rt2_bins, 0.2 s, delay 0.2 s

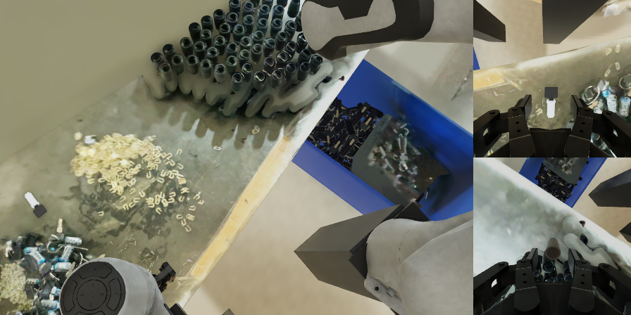R 400 -404 88, 1 0 -100, -71 71 0, 40. L 253 174 62, -7 7 -100, -2 100 7, 50. Camera 210 5 892, 15 -13 -98, -65 -76 0

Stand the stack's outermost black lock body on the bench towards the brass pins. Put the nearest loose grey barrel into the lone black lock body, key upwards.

0 128 128 128 128 128 128 136 128 128 123 122 129 128 105
